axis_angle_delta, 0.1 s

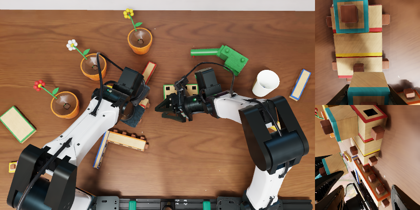R 303 18 62, -9 90 -42, -17 -43 -89, 46. L 290 120 84, 20 -8 -98, -49 -87 -3, 31. Camera 24 31 901, 34 0 -94, 0 -100 0

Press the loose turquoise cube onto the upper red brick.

right position: -0.4 0.4 0.1; rotation: 0.48 0.51 0.71 1.4; gripper: 4.7
left position: 0.4 0.4 0.3; rotation: 0.29 -0.66 0.69 1.4; gripper: 0.0
